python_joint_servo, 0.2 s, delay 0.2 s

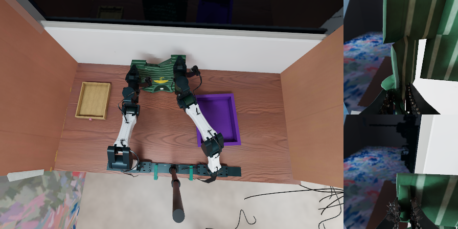R joints 32 121 115 11 28 85, 578 1 416, 100 5 8, 9 -4 -100, 11. L joints -3 95 71 30 -4 89, 532 243 385, 99 3 11, 11 0 -99, 12. Camera 73 19 1164, 26 1 -97, 4 -100 0
right.servo_j([0.551, 2.115, 2.009, 0.196, 0.489, 1.485])
right.gripper.move(0.011)
left.servo_j([-0.056, 1.664, 1.242, 0.523, -0.066, 1.553])
left.gripper.move(0.012)

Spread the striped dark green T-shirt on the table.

right.servo_j([0.622, 1.938, 1.850, 0.035, 0.560, 1.587])
right.gripper.move(0.000)
left.servo_j([-0.052, 1.456, 1.060, 0.419, -0.074, 1.549])
left.gripper.move(0.000)
